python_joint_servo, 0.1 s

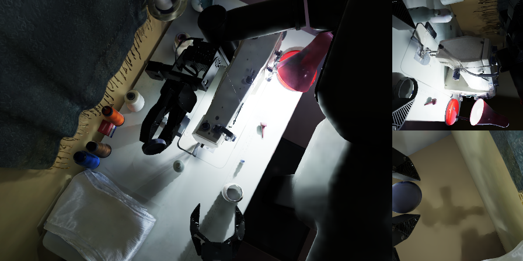R joints -22 -21 44 -67 -129 65 7, 312 116 324, -1 100 8, -42 7 -91, 53. L joints 28 29 -16 -52 14 -65 -50, 102 162 130, 39 -88 -27, -91 -42 3, 98. Camera 179 149 1000, 8 -16 -98, -88 -47 0
right.servo_j([-0.388, -0.366, 0.761, -1.168, -2.243, 1.136, 0.127])
right.gripper.move(0.053)
left.servo_j([0.493, 0.506, -0.283, -0.915, 0.241, -1.137, -0.875])
left.gripper.move(0.098)

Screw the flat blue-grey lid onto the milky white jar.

right.gripper.move(0.012)
left.servo_j([0.466, 0.510, -0.269, -0.850, 0.115, -1.141, -0.836])
left.gripper.move(0.097)
